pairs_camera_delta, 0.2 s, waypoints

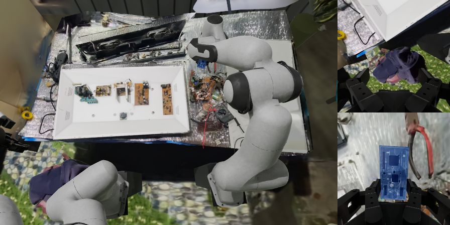R 201 -302 1139, 0 33 95, 97 22 -7, 45. L -593 115 745, -3 29 96, 87 48 -12, 85. Camera 1059, 0 -32 -95

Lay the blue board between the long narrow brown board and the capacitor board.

R: position x=-2 y=+0 z=-7 grip=-40 | L: position x=+0 y=+0 z=+0
